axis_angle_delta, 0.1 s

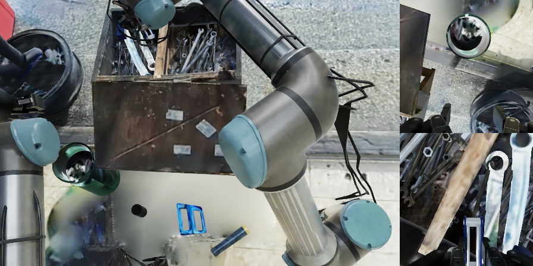R 703 59 291, 22 3 -98, -17 99 0, 25. L 463 376 408, 34 -2 -94, 7 100 0, 61. Camera 4 -7 1064, 38 1 -93, -28 -95 -13

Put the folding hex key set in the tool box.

right position: 0.0 -0.1 -1.2; rotation: 0.39 -0.92 -0.04 0.2; gripper: 0.0
left rotation: -0.11 0.00 -0.99 0.1; gripper: 6.2
